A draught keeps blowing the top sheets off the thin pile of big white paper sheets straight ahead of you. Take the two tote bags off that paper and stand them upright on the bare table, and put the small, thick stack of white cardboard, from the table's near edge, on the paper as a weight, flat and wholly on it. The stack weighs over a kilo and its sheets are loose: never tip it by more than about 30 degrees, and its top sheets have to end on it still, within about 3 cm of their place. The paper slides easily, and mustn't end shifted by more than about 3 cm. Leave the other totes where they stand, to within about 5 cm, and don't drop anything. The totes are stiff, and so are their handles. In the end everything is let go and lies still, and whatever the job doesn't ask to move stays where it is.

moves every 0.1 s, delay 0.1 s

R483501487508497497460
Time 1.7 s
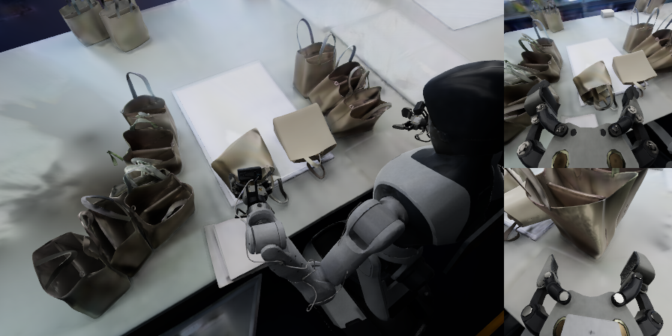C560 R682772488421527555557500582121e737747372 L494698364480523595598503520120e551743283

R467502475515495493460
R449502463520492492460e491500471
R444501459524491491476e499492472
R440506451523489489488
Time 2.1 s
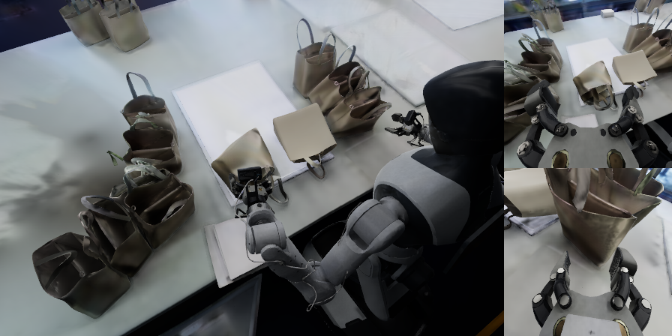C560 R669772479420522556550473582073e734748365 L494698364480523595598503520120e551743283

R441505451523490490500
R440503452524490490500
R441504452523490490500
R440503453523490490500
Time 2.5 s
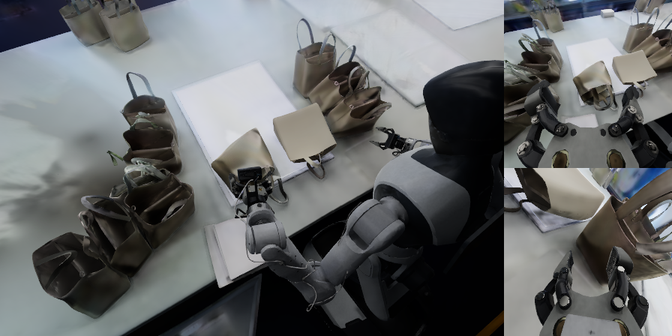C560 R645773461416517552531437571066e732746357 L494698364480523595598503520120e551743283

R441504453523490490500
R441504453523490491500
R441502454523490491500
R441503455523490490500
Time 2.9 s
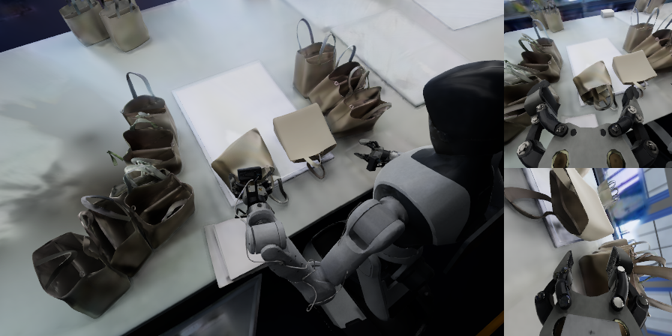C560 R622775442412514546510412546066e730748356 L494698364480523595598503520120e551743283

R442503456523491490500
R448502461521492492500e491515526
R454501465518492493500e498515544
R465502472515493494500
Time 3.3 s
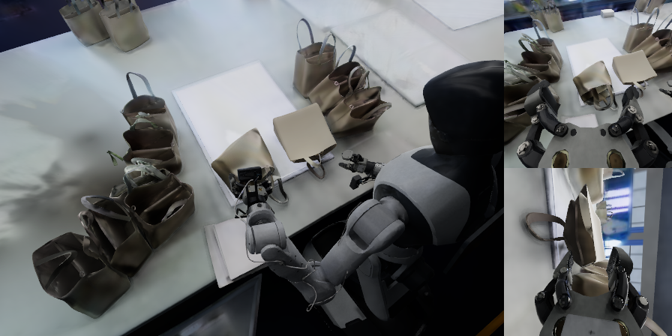C560 R600776426410513541493402516066e726753363 L494698364480523595598503520120e551743283

R472501477512494495500
R485501487506496497500e499504538
R494499495502498499500
hold
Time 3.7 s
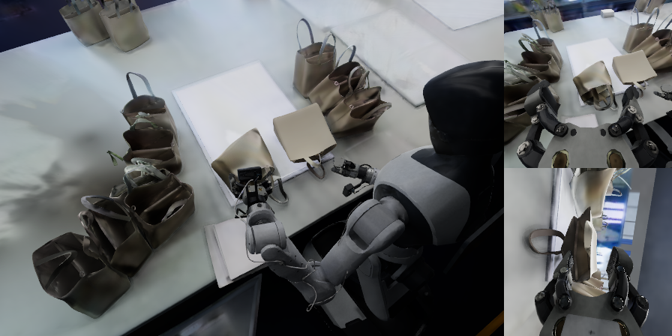C560 R591776419408513537487401503066e726756380 L494698364480523595598503520120e551743283

hold
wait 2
R486503506
R473507511
R466507514e469514524
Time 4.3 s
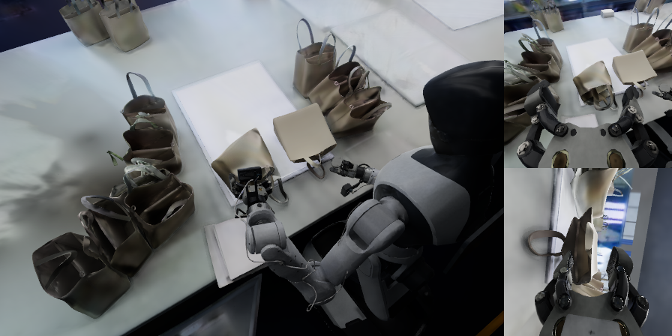C560 R588777420408514537486401502066e723758381 L494698364480523595598503520120e551743283

R467507513500499501500e471511530
R472504511
R477503510
R487502505e488502513
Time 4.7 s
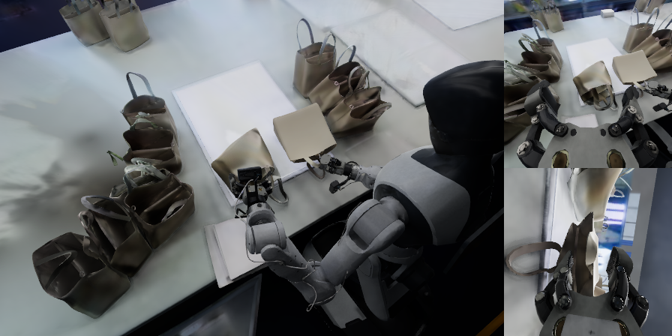C560 R576780425408513536487401502066e712762389 L494698364480523595598503520120e551743283

R496501501e497500511
hold
hold
hold
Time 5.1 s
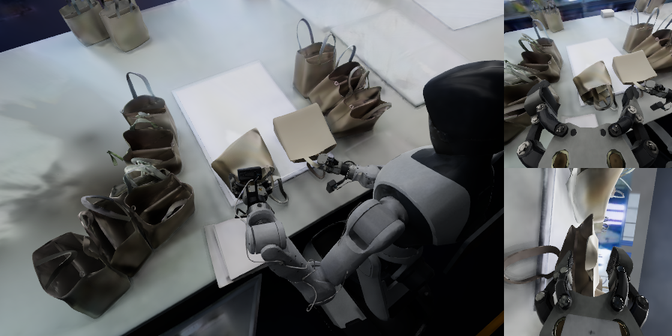C560 R574780426408513536487401502066e710763391 L494698364480523595598503520120e551743283

R500500501500500500460
R500500500500500500460
R500501500500500500460
R500501500500500500467
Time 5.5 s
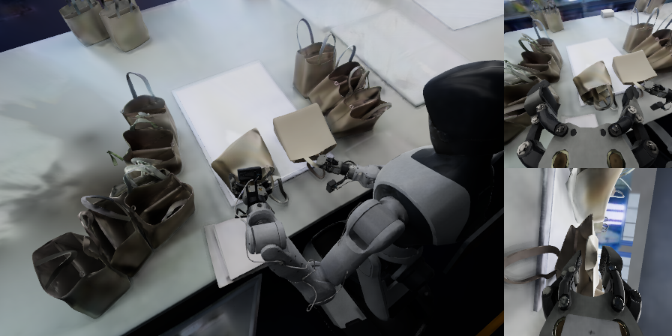C560 R574780426408513536487401502028e710763392 L494698364480523595598503520120e551743283

R500501500500500500478
R500499500501500500481
R500499500501500500481
R500499500500500500481
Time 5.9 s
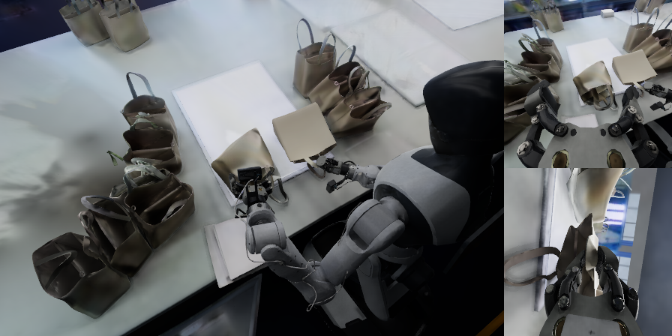C560 R574781426408513536487401502020e710763392 L494698364480523595598503520120e551743283

R498484507495501498490
R496468513490501496490
R493452519487501497490e491499518
R491445522485501497490e482501519
R490444526486500497490
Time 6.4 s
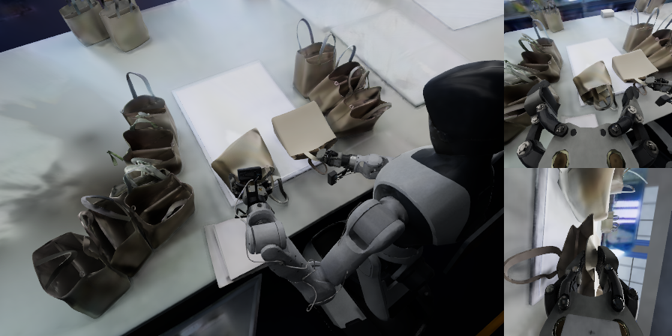C560 R572771431410527534479404519020e706763395 L494698364480523595598503520120e551743283

R489443530486500498490
R488444534485501498490
R486445536485502498490
R485449539485502498490e452483546
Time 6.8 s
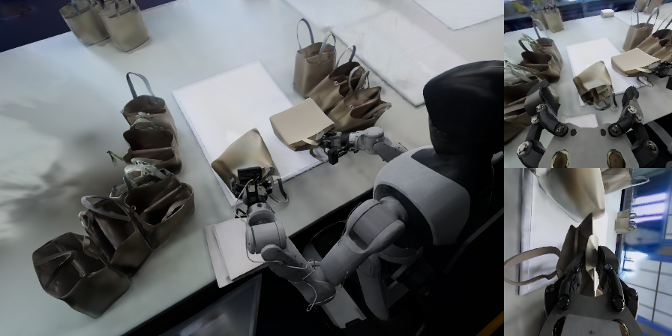C560 R568753442413542525471414541020e692763402 L494698364480523595598503520120e551743283

R485452541485501497490e470465574
R485457546485500494490e475453580
R484456552484500493490e471445573
R485457548483501493490e469444558
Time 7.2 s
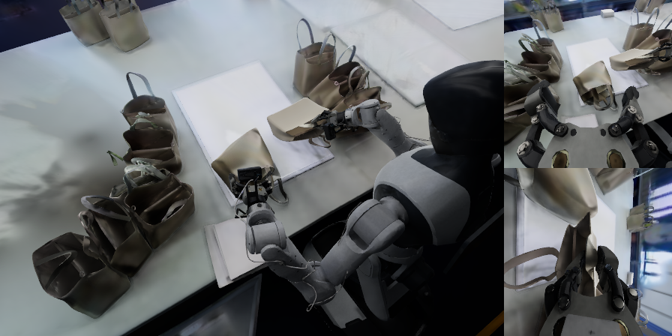C560 R563739455415551514466427560020e677753421 L494698364480523595598503520120e551743283

R487461541484501494490
R494465510484501495490
R501466483483500495490e495463525
R504469468485499495490e504466523
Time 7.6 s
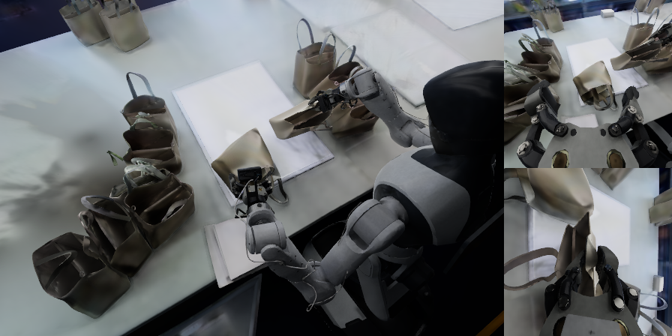C560 R560727464421561500461449577020e668735437 L494698364480523595598503520120e551743283

R507473472489500495490
R506478475492499497490
R504480477492499498490e504479512
R501488487496499499490e506483510
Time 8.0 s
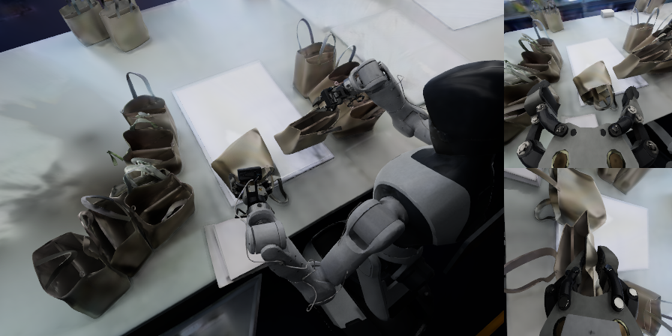C560 R562719453425566489458467585019e668726443 L494698364480523595598503520120e551743283

R500493497
R500497500
R499497499
R499497499
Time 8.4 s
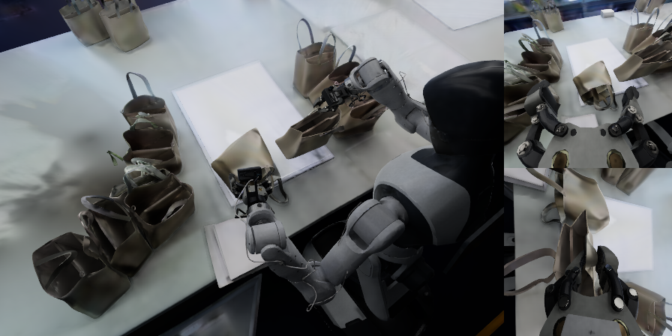C560 R563717451426566487457469585019e670723445 L494698364480523595598503520120e551743283

R499497499
R500498499
hold
hold
hold
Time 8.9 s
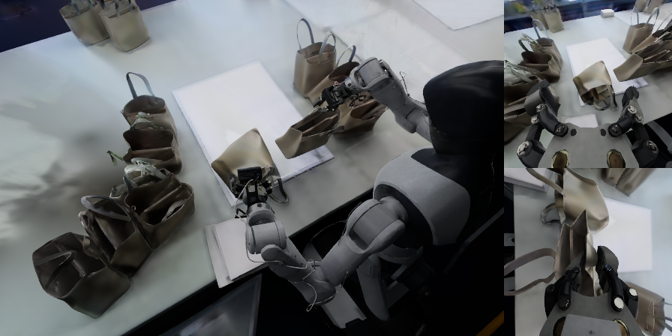C560 R562717451426566487457468585019e670722445 L494698364480523595598503520120e551743283

hold
R520501493495495496490
R541503486490490493490
R557504486488490491490e550480516
R564506486487491490490e561473515
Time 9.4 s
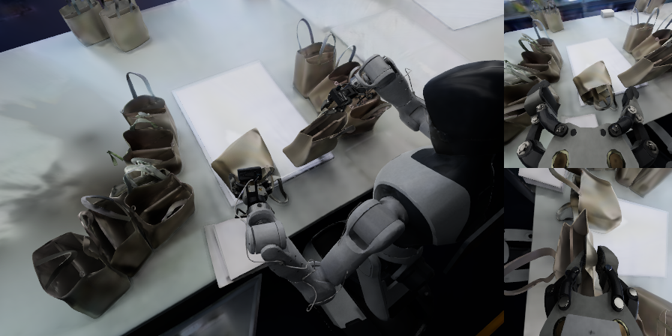C560 R573717445432568472447480582019e678721447 L494698364480523595598503520120e551743283

R568508489487499490490
R568509491488506490490
R569510494490511492490
R569510499492515494490e584482478
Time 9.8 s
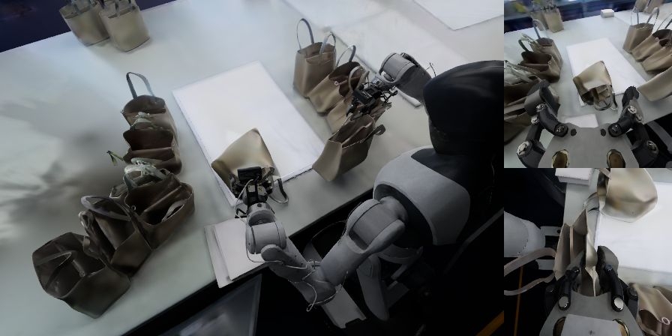C560 R600720440441569459446503584019e703714448 L494698364480523595598503520120e551743283

R565514503496509496490e578476472
R562520506499500497490
R540529505499498498490
R519535503
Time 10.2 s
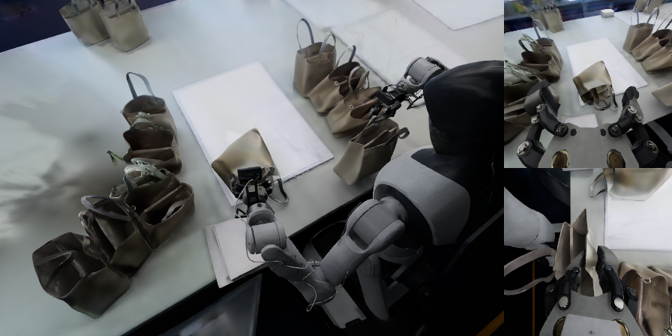C560 R625725441440570461452508588019e730708439 L494698364480523595598503520120e551743283

R507530499
R504523499
R501512499
R502507500
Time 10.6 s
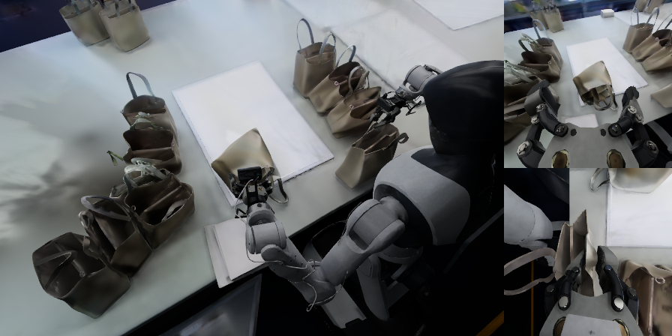C560 R627734441440569460452509588019e735708434 L494698364480523595598503520120e551743283

R503506500
R502505500
R502504500
R502504500
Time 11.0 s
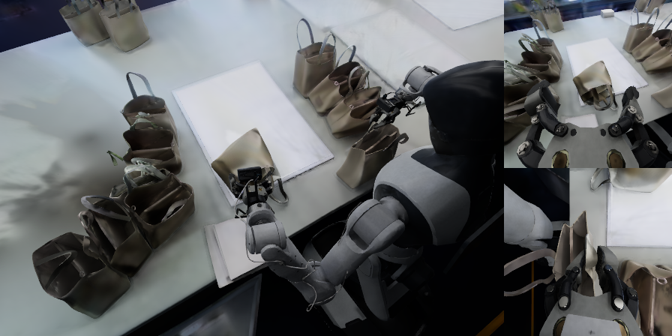C560 R628735441440569460453509587019e736708434 L494698364480523595598503520120e551743283

R501503501
hold
hold
hold
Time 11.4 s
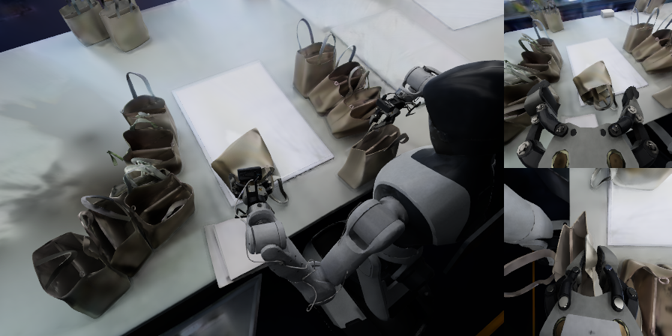C560 R628736441441570460453510588019e736708434 L494698364480523595598503520120e552744283

hold
R500499500500500500540 L506513497499502509460
R500499500500500500540 L512527494499503519460
R502495501500500500537 L517539492499504525460e553526502
R504492503500500500517 L521543491499505528477e568489446
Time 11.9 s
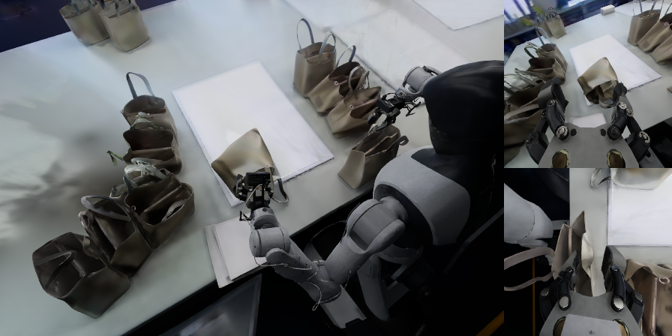C560 R628736441441570460453510587051e736707434 L497705362479520596596523517083e559748283

R507487506500500500505 L523548490498505529489
R509484507 L530558488495508535500e573465437
R513476510 L541572489493511542500e578469452
R517469511 L552584489491515548500e579464457
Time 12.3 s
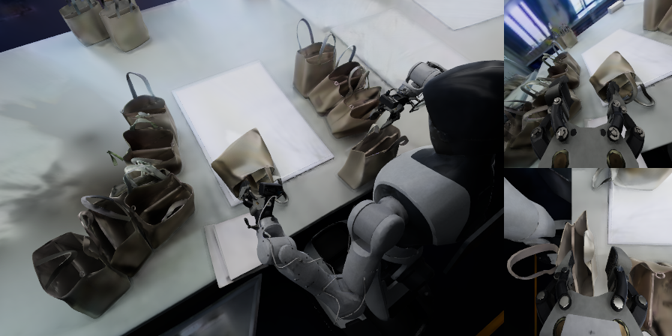C560 R631731443442570459452512587062e736706434 L497714360471511595586547521066e576746272

R518464511 L562595493489518553500e574464463
R517462508 L573606498486521558500e566465469
R514468506 L581611504483524558500e555472477
R512475505 L587611511482526554500e543480486
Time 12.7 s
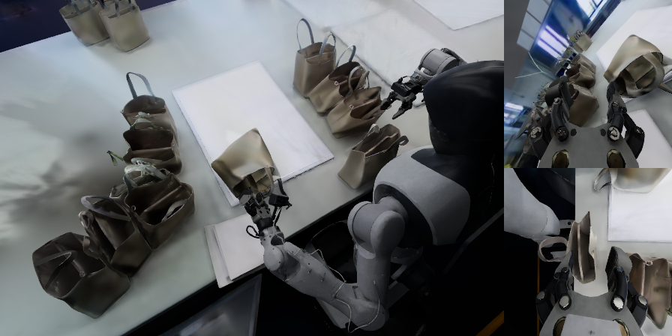C560 R638717445442570458452512587062e738701433 L497727357463501593562574524066e589741265

R507485503 L583601514483525545500e530488494
R503493503 L568583514487521532500e519496500
L538547508494511513500
L509513503
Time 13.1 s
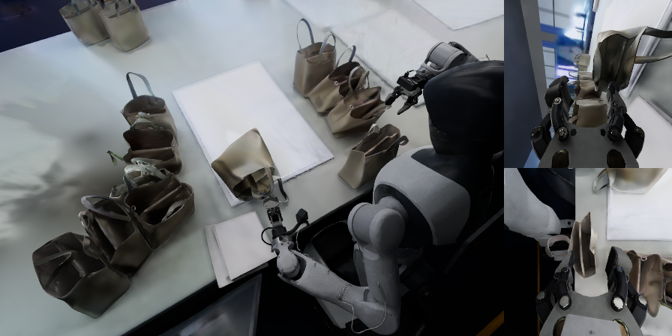C560 R640713446441570459452511587062e739696432 L518755361484504599522598500066e598738263

hold
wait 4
L498502514
L496504529
L496504536
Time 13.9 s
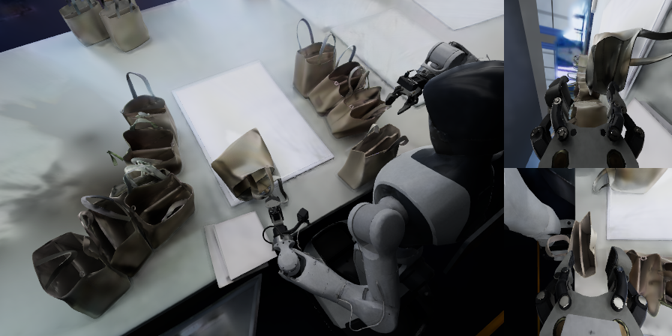C560 R640713446441570460453511587062e740695432 L518758365484504599521598499066e597740264

L496503536
L496503530
L497502524
L498502513e490502502
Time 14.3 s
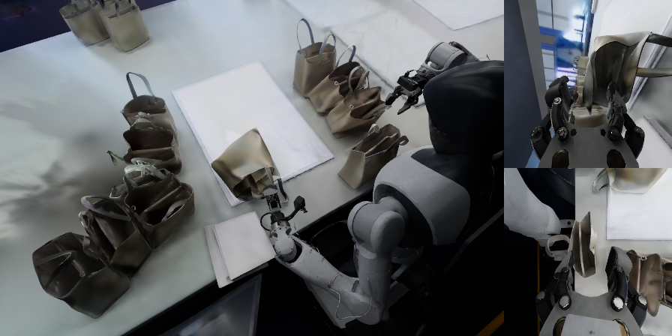C560 R640713446441570460453511587062e740695432 L516759378484504599521598500066e592745269

L500500504e494499498
hold
hold
L500501500500500501460
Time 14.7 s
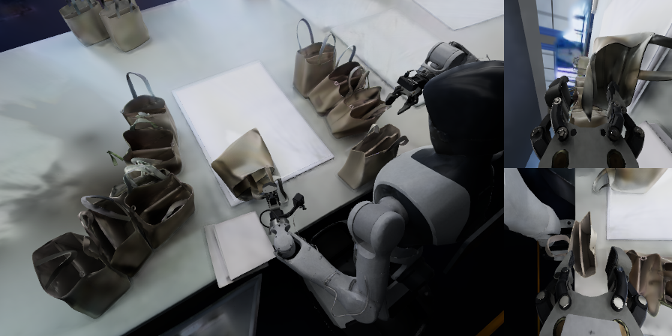C560 R640713446441570460453511587062e740695432 L516760380485503599521598500066e590746270

L500501500500500501460
L501501500500500500460
L501500500500500500466
L500500500500500500478
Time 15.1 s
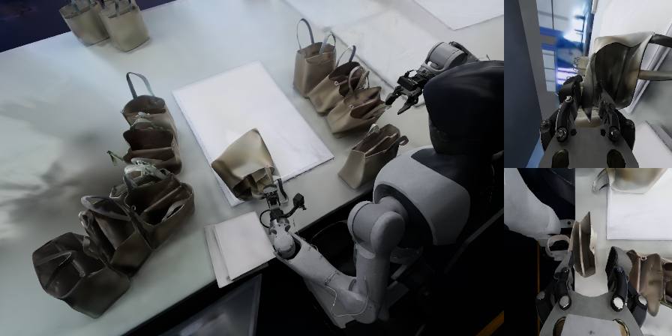C560 R640713446441570460453511587062e740695432 L516760380484503599520598500022e590746270

L500501500500500500481
L500501500500500500481
L500500500500500500481
L495487508495500497490
L489473516491501494490
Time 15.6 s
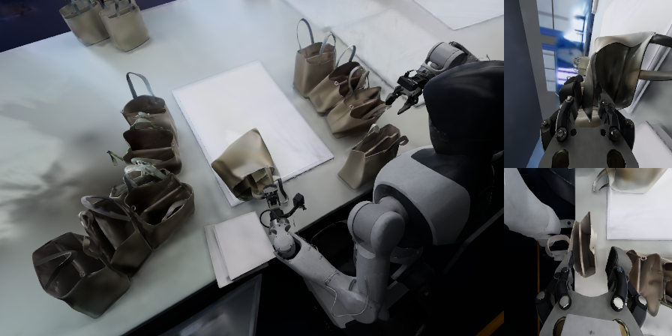C560 R640713446441570460453511587062e740695432 L516759380484505599522597498021e588746270

L484459523490501495490
L482457525490500495490
L481457528490500495490
L480458529491501495490e439498523
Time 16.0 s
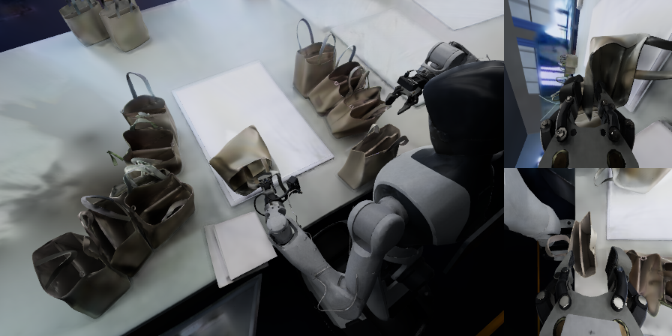C560 R640713446441570460453511587062e740695432 L510747389487523596533593482021e574747274

L479460531491501495490e435492528
L478463532490500496490
L477464534490500495490
L476466534490501495490e425439515
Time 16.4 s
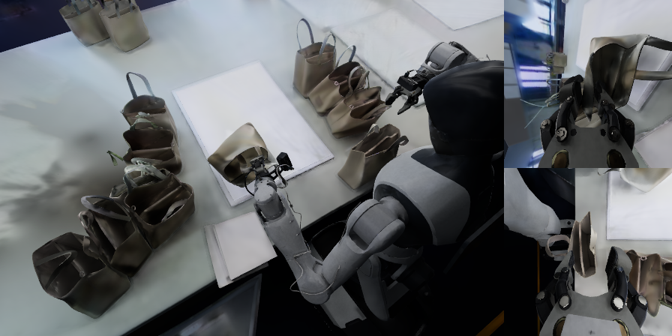C560 R640713446441570460453511587062e740695432 L502734401490539592543584469021e549741285

L473471534489500495490e434434522
L472473534489499495490
L471476535489499495490
L470477536489500495490e466433543
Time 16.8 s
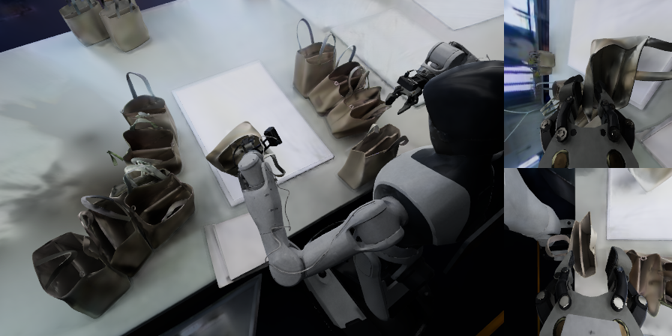C560 R640713446441570460453511587062e740695432 L494724415496553584551573456021e524718294

L475473531487500494490e474418540
L478466527485499492490e483399541
L495460506485498492490e494399522
L505452487485497493490e504397504
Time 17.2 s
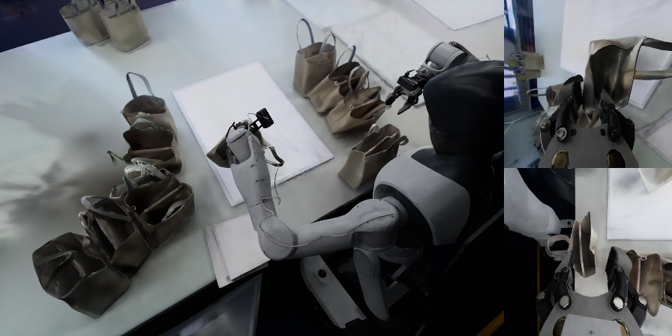C560 R640713446441570460453511587062e740695432 L491720426504564577555563445021e516697306

L513450470486495494490e510408487
L517451458487494495490e516420475
L518456456490494495490e517438471
L521465460492495496490e516455472
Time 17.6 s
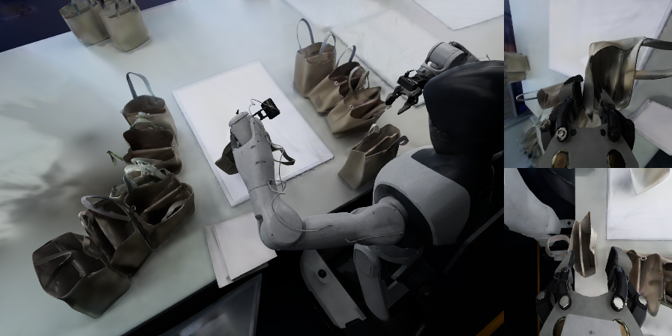C560 R640713446441570460453511587062e740695432 L498711422510574567559550437021e517676307

L513476474496497498490e511475480
L503486492
L499495500
L501495502
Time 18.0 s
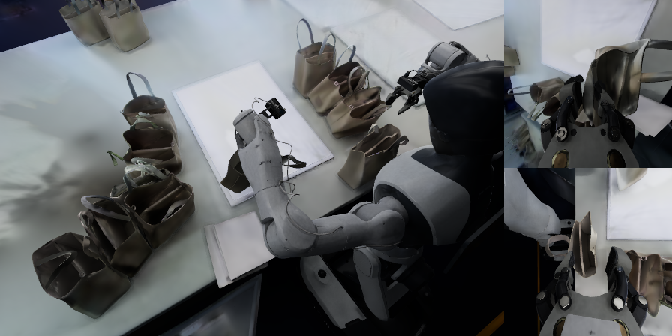C560 R640713446441570460453511587062e740695432 L502705413509577563563544436020e520666301

L501495502
L501495502
L501497501
Le498504500
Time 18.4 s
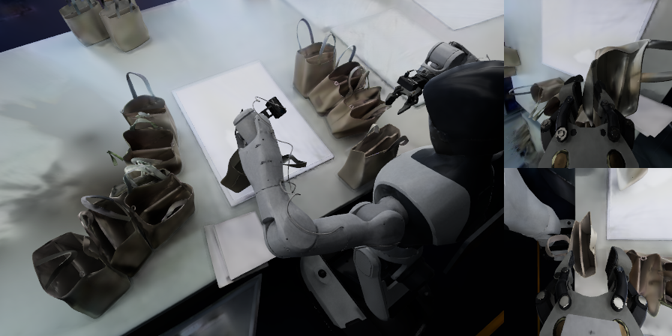C560 R640713446441570460453511587062e740695432 L502704413509577563563545436020e521665301

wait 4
L518501499498494496490
L535502498495488492490
L553504496493487490490
L558505496492486489490
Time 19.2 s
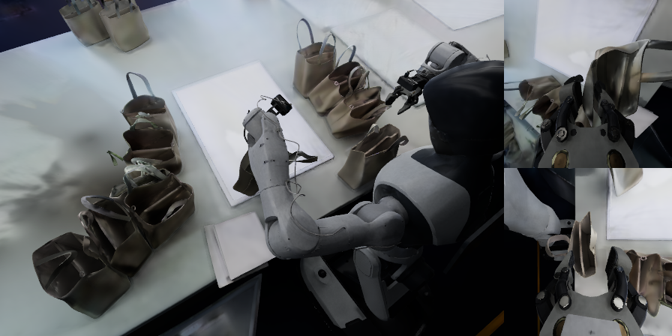C560 R640713446441570460453511587062e740695432 L512704413508579561574536444020e522663300

L563509495491493488490
L562511495491499488490e499499509
L559517495492508488490e495504513
L560521496493518487490
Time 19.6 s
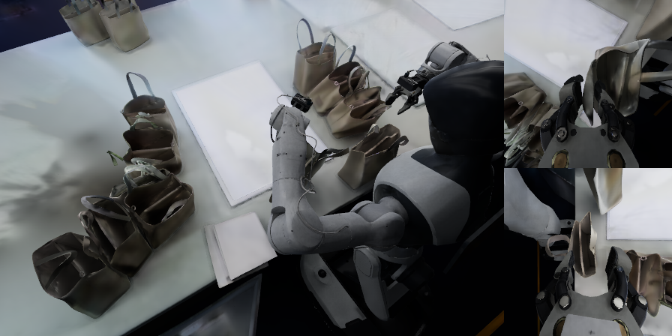C560 R640713446441570460453511587062e740695432 L536707411518583552583515447020e522660302

L546530497494516491490
L532537499496510495490
L517537498498506498490
L509534497498503499490e493516505
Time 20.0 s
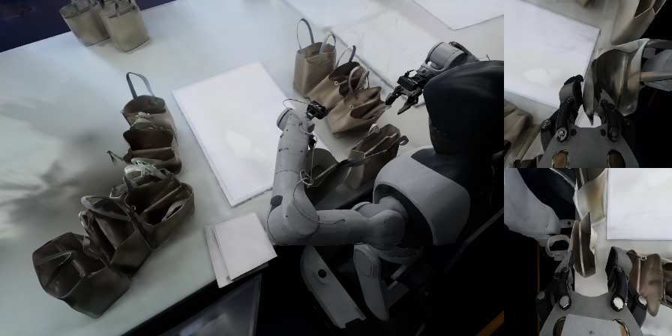C560 R640713446441570460453511587062e740695432 L553719411536583543573503432020e521662308

L503525498e494515503
L503517499
L502508499
L501504498
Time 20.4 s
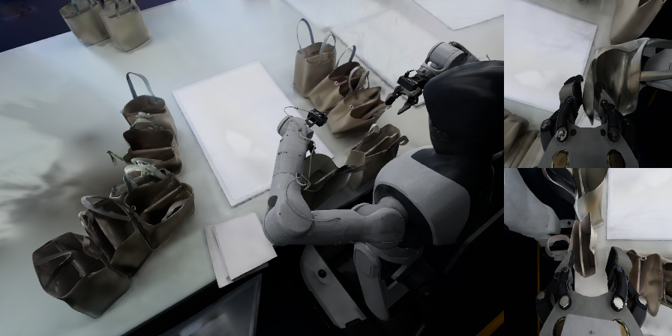C560 R640713446441570460453511587062e740695432 L554727411537583541572502431020e519666309

L501503498
L500503498
L500503498
L500503498
L501503499
L501503499
L500502499
L500502498
L500502498
L500502499499501500540
L500501499499501500540
L497495497500500500540
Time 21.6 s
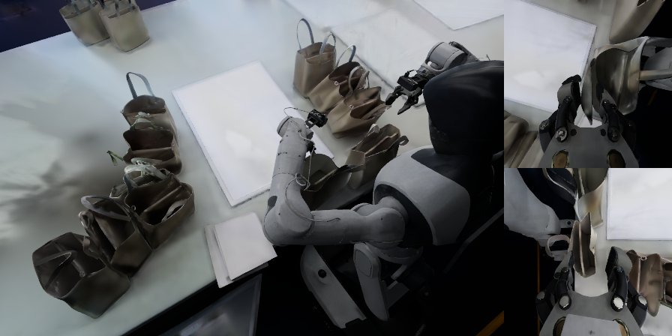C560 R640713446441570460453511587062e740695432 L555728410537583541572502431037e519666309

L495488496501499500540
L492478494501499500532
L491471491500500500519
L482466480503495496506
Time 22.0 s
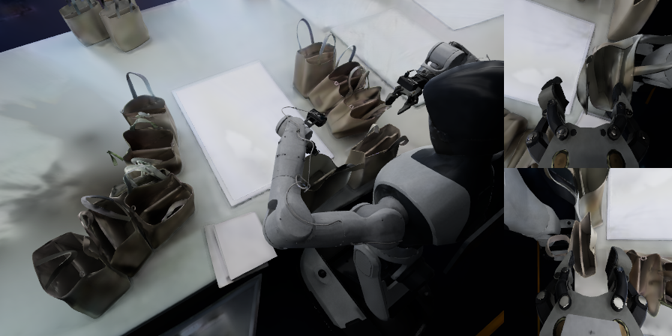C560 R640713446441570460453511587062e740695432 L553723407537584540572500431089e520667305

L475466469506490492500
L472483456509483486500
L471500448511478482500
L471508443511476480500
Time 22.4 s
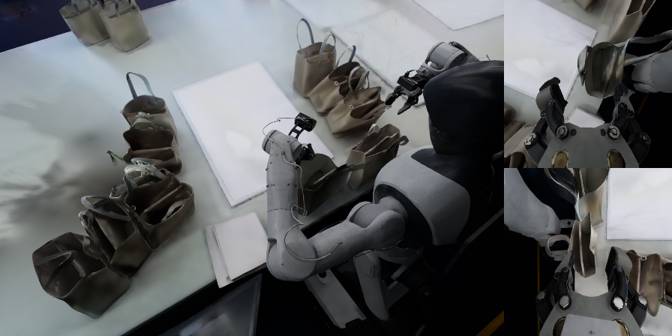C560 R640713446441570460453511587062e740695432 L543714393540574553583494445092e524681285

L472507444512476480500
L472507445513475480500e569551444
L472511444512474480500e575527450
L472519440509474480500
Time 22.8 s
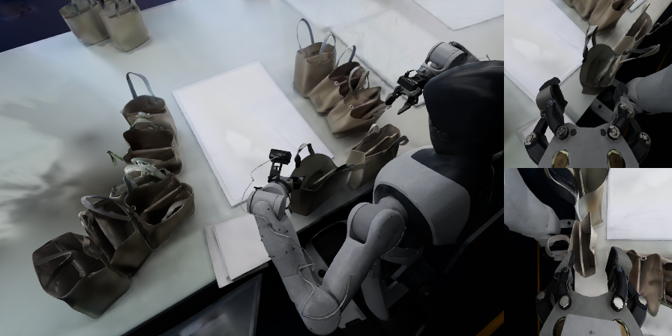C560 R640713446441570460453511587062e740695432 L531718370536552578593475473092e546710260

L474522442510475480500
L475525442511475480500
L477529442511474480500e566505489
L479534442511474480500e560503495
